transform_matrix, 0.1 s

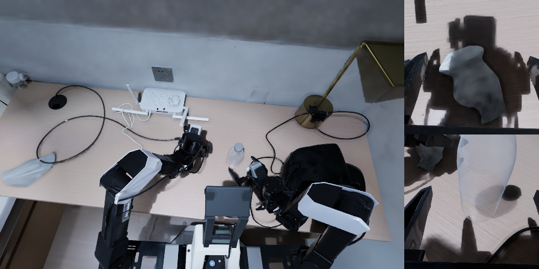R 304 -103 109, 83 44 -34, 47 -88 1, 94. L 425 67 54, 74 -19 -64, -24 -97 1, 93. Camera 37 48 902, 44 0 -90, 1 -100 1
right matrix: 0.300 0.466 0.832 0.304 0.165 -0.885 0.436 -0.103 0.940 0.007 -0.342 0.109; gripper: 0.094
left matrix: 0.624 -0.239 0.744 0.425 -0.144 -0.971 -0.191 0.067 0.768 0.012 -0.641 0.054; gripper: 0.093

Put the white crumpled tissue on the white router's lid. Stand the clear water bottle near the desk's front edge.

right matrix: 0.301 0.467 0.832 0.304 0.168 -0.884 0.436 -0.103 0.939 0.008 -0.344 0.106; gripper: 0.095
left matrix: 0.625 -0.239 0.743 0.424 -0.147 -0.971 -0.189 0.068 0.767 0.009 -0.642 0.052
